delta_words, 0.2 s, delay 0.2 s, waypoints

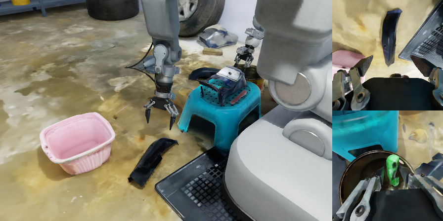R 400 632 1225, -35 91 -22, -65 -6 76, 43. L -28 626 747, -11 95 -30, 88 -4 -47, 101. Camera 778, 0 59 81, 100 0 0

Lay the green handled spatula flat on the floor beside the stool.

R left 2 down 10 near 2 tipaway 0 close 4 L up 1 near 1 tipaway 0 open 1
